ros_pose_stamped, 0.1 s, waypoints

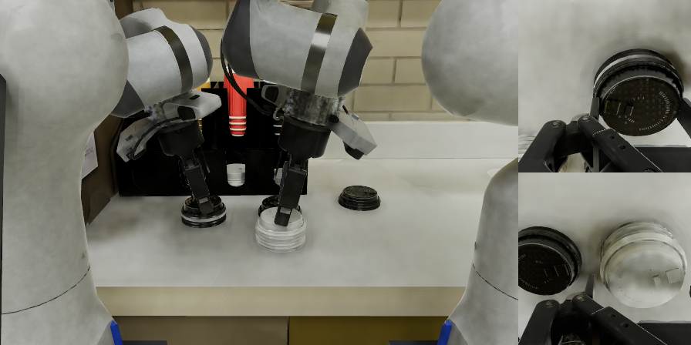R 320 -15 51, 3 24 -97, -100 9 -1, 87. L 407 129 32, 6 -24 -97, 96 26 -1, 73. Camera -322 14 352, 94 1 -34, 1 -100 -1
right_pose: {position: {x: 0.3201, y: -0.0145, z: 0.0509}, orientation: {x: -0.668, y: 0.734, z: 0.077, w: 0.093}}
right_gripper: {position: 0.0867}
left_pose: {position: {x: 0.4068, y: 0.1289, z: 0.0317}, orientation: {x: 0.602, y: 0.788, z: -0.079, w: 0.099}}
left_gripper: {position: 0.0734}

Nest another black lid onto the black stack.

right_pose: {position: {x: 0.3302, y: -0.0244, z: 0.0809}, orientation: {x: -0.669, y: 0.733, z: 0.080, w: 0.091}}
right_gripper: {position: 0.0876}
left_pose: {position: {x: 0.4068, y: 0.1289, z: 0.0717}, orientation: {x: 0.604, y: 0.788, z: -0.075, w: 0.098}}
left_gripper: {position: 0.0337}
